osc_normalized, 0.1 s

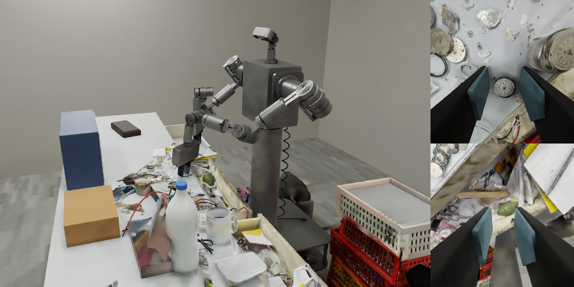R 312 -226 63, 0 0 -100, -62 -78 0, 25. L 469 40 17, 10 -15 -98, -82 -58 0, 36. Camera 905 1675 780, -32 -88 -34, -94 34 0

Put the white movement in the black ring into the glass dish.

[0.000, 0.000, 0.000, 0.000, 0.000, 0.000, 0.41, 0.000, -0.001, -0.005, 0.000, 0.000, 0.000, 0.13]
